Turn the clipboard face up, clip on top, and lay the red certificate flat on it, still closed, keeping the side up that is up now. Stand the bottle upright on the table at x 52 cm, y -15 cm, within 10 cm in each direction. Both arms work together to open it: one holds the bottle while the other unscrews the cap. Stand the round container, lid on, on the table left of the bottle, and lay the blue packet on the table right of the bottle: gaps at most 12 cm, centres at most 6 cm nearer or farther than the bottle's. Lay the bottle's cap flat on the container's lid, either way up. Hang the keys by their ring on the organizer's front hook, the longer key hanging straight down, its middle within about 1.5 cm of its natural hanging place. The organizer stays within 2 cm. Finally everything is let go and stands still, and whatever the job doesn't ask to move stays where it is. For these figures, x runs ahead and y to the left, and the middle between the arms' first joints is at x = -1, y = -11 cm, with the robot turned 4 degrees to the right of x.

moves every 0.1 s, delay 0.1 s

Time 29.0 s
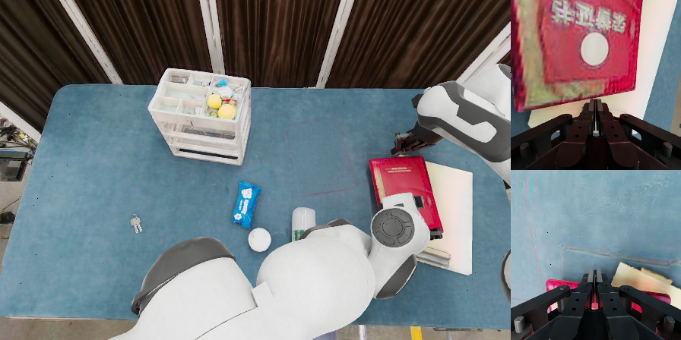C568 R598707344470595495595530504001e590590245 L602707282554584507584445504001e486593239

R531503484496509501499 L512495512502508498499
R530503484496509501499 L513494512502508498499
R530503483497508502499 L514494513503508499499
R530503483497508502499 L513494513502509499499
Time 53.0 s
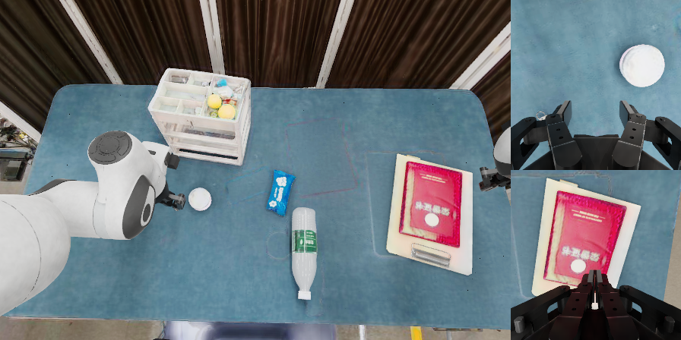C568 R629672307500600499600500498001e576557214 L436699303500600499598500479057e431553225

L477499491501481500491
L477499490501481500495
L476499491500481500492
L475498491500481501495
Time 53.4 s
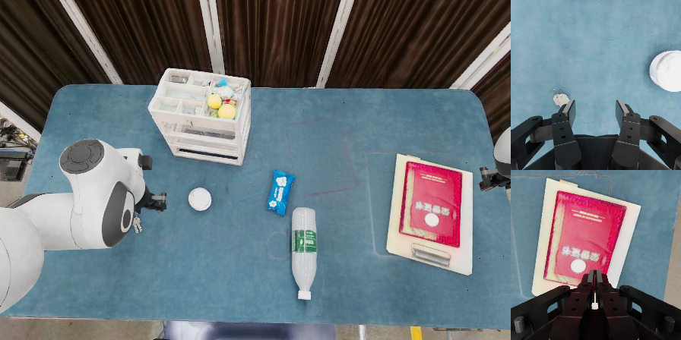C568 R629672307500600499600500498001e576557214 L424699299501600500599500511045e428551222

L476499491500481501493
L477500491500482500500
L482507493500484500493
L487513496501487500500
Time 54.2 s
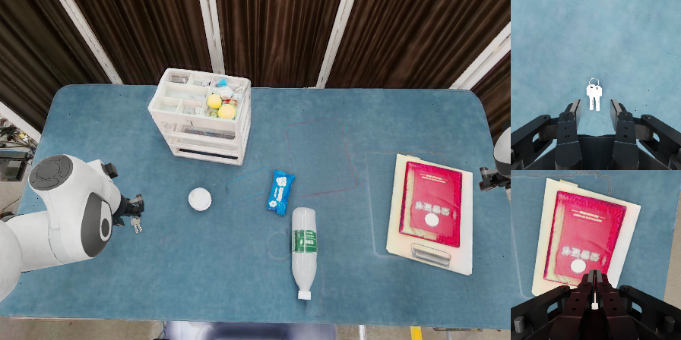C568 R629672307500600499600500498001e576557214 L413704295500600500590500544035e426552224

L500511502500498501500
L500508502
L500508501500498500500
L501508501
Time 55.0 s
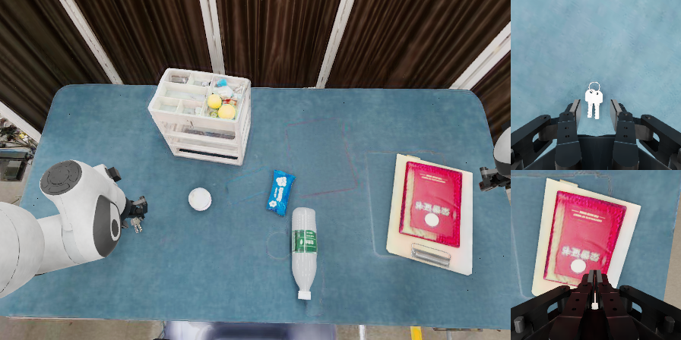C568 R629672307500600499600500498001e576557214 L413709295500600500588500548035e427555231

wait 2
L499503501
L498506501
L498508501
L499508501500499500500
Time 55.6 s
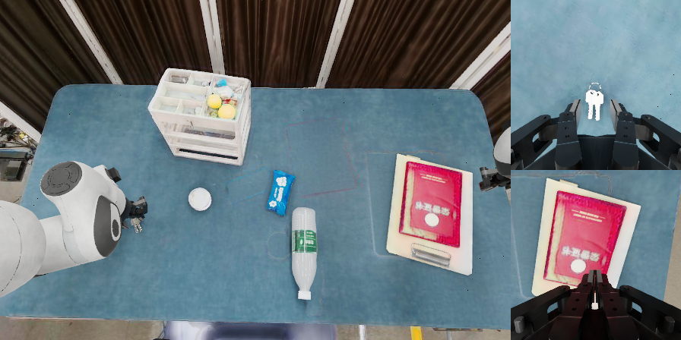C568 R629672307500600499600500498001e576557214 L413711295500600500588500548035e427556232

L499507501
L499507501
L498506501
L500505502
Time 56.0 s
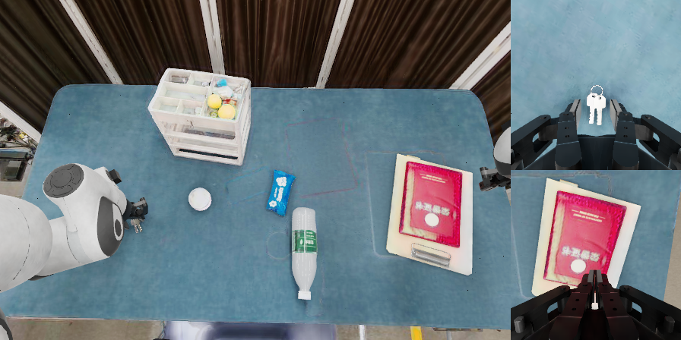C568 R629672307500600499600500498001e576557214 L412713295500600500587500549035e426557234

L500504501
L500505501
L499504501
L500504501
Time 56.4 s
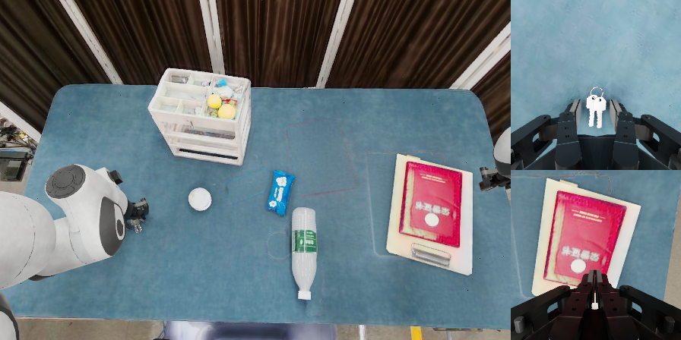C568 R629672307500600499600500498001e576557214 L412715295500600500587500549035e426558236

L500504501
L500504500
L500504501
L500500500
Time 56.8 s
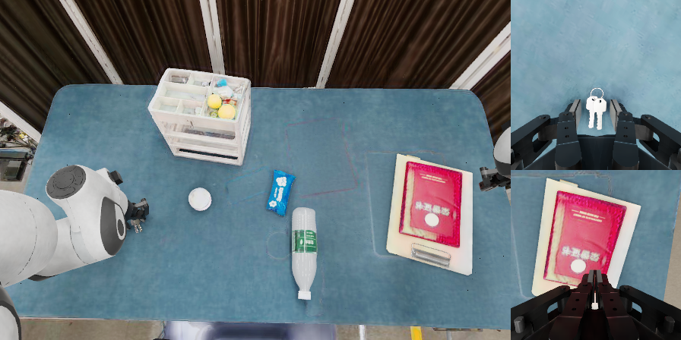C568 R629672307500600499600500498001e576557214 L412715295500600500587500549036e426558236

hold
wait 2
L500500500500500500464
L500500500500500500464
L501501500500500500469
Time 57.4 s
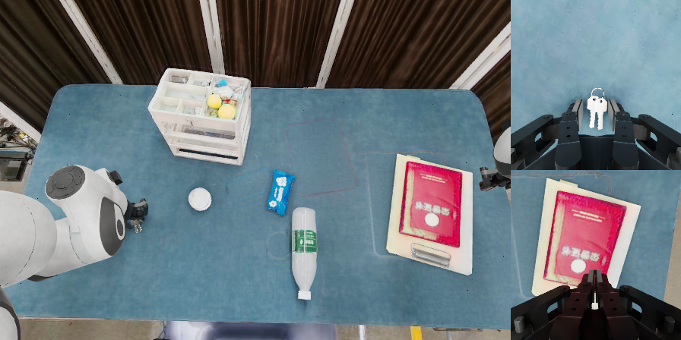C568 R629672307500600499600500498001e576557214 L412715295500600500587500549027e426558236

L503501501500500500478
L503501501500500500478
L503501501500500500478
L501501501
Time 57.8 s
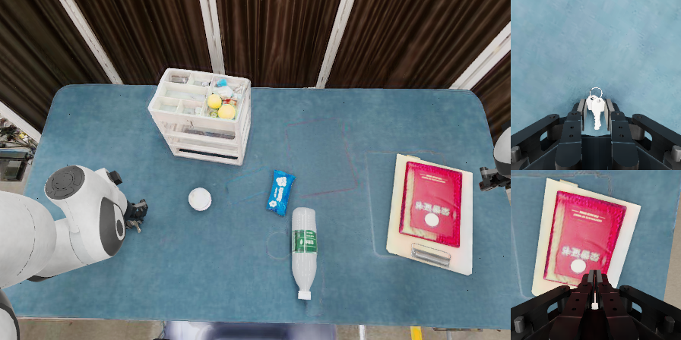C568 R629672307500600499600500498001e576557214 L412715295500600500587500549022e426558236

hold
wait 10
L502480502
L504458503501501500490
L518448510506505501490
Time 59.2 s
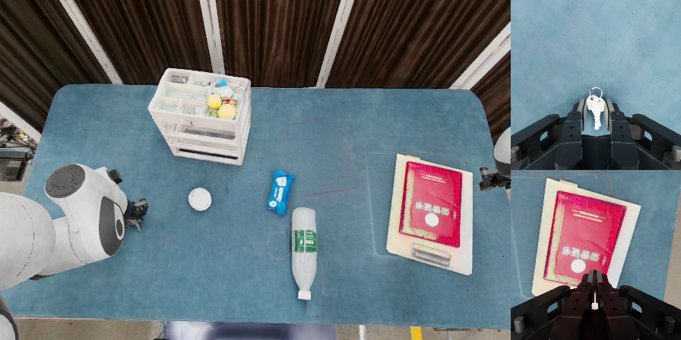C568 R629672307500600499600500498001e576557214 L413708297500600501587500548022e427556231

L529457513510508503490
L538472518513509505490
L539472521514509505490
L535466521514509504490
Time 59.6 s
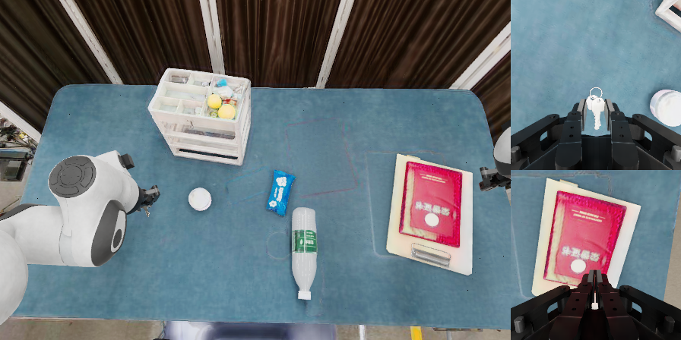C568 R629672307500600499600500498001e576557214 L428692305496598519593497536022e427550216

L535466520513509504490
L537468521513510504490
L537469523514510504490
L535468523514509504490
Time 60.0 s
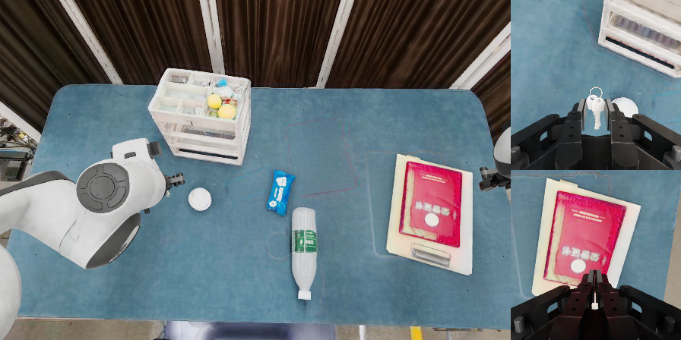C568 R629672307500600499600500498001e576557214 L442680312496593536597496522022e427548210

L535467523514509505490
L531471524513508505490
L526476526511507504490
L511488522506504502490
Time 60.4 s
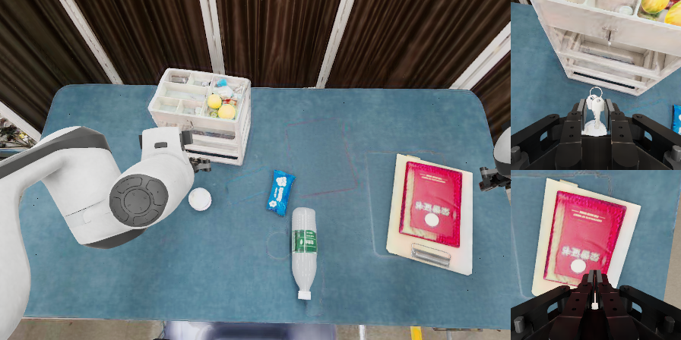C568 R629672307500600499600500498001e576557214 L457668322497584554600499508022e429548208

L501497516
L496501510501500500490
L498499509
L499498509502500501490
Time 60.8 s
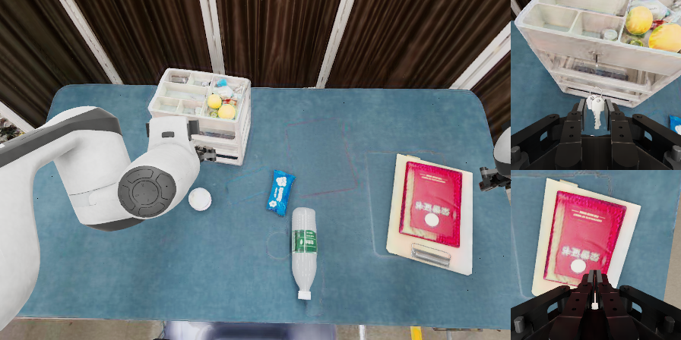C568 R629672307500600499600500498001e576557214 L459666328497582557600499506022e429549212

L499499508
L498499508
L499498508501501500490
L498499505
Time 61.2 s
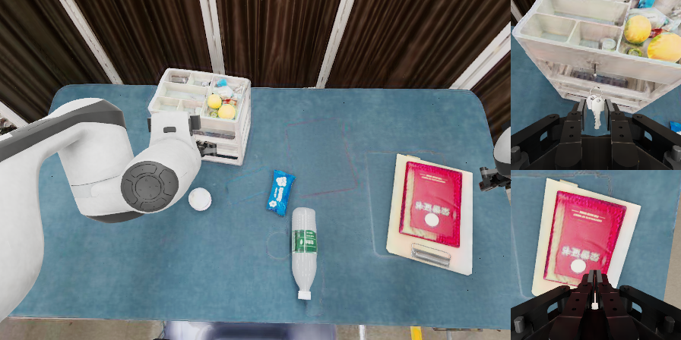C568 R629672307500600499600500498001e576557214 L459666331497581558600500505022e430549215

L498499502
L498499500
hold
hold
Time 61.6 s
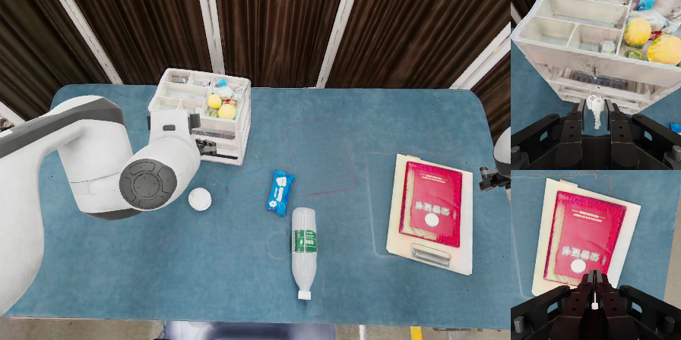C568 R629672307500600499600500498001e576557214 L459666332498581559600499505022e429550216

L498499504
L497499507
L497499509500500501490
L498500508
L499500508
L499500508
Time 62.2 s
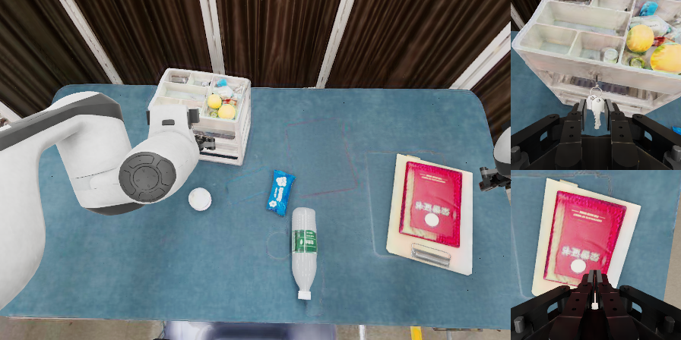C568 R629672307500600499600500498001e576557214 L458665335497581559600500505022e430550217

L499500505
L498500502
hold
hold
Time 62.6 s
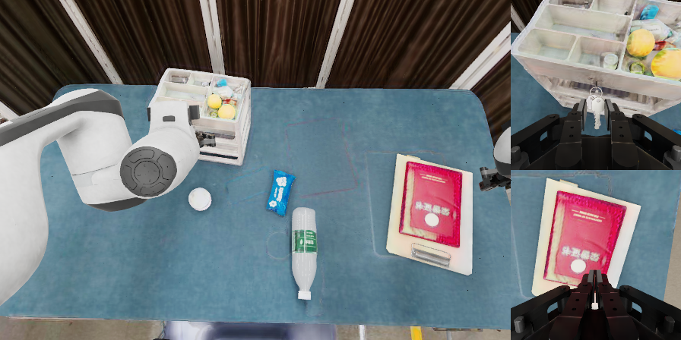C568 R629672307500600499600500498001e576557214 L458665336497581559600500505022e430550218

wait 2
L500500501
L500501501
L501504502
L501507503
L500508503
L500506502
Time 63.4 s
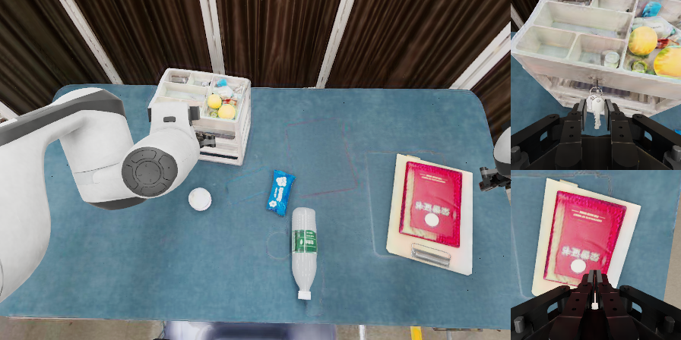C568 R629672307500600499600500498001e576557214 L458668336497581558600500505022e430551220

L500502501
L501502501
L501502501
L501502501
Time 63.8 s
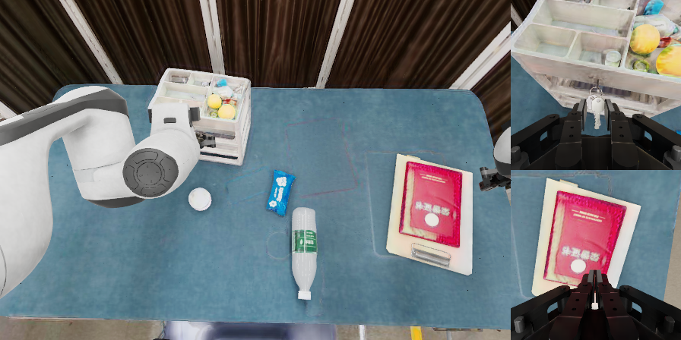C568 R629672307500600499600500498001e576557214 L458668337497581559600500505022e430551221

L501502501
hold
hold
hold
hold
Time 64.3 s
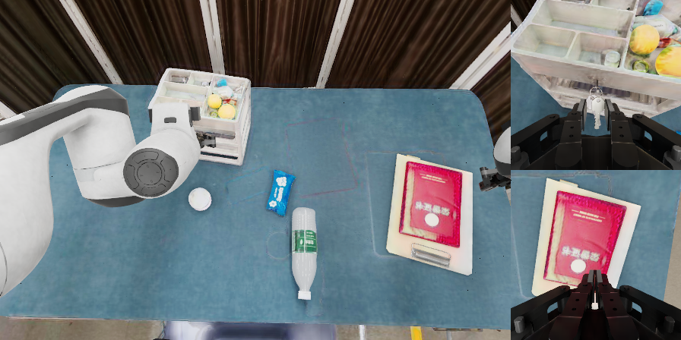C568 R629672307500600499600500498001e575556214 L458668337497581559600500505022e430551221

R495486499501509501517 L500502500500499500516
R489473497501517502517 L500502499500499500516
R485462494500519502533 L500501497500500501520
R484464494499518502524 L500498497500500501512
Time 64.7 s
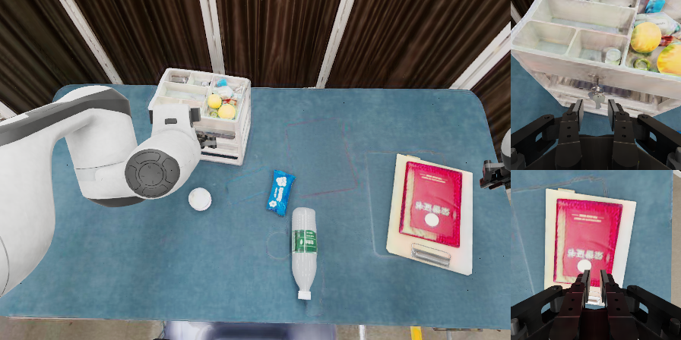C568 R625663306498600501598502478022e572554211 L458669336497581558600500505039e430551220

R486469495499519502535 L500497486
R487469495500519502526 L500499476
R485468495500519502533 L501499468499500500500
R482470494500519503525 L501497469
